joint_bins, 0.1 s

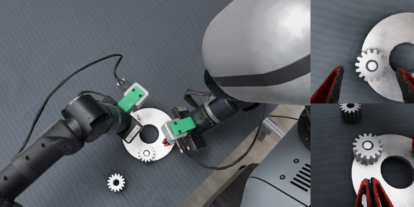R joints -14 154 -43 -82 -65 33, 208 64 42, 25 72 -64, 95 -32 0, 0. L joints -14 143 -52 31 70 -5, 315 98 49, 2 -34 -94, -100 -7 0, 62. Camera 122 193 805, 22 -22 -95, -70 -71 0

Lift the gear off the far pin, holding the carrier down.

127 128 126 128 129 128 0 129 129 127 129 128 128 175
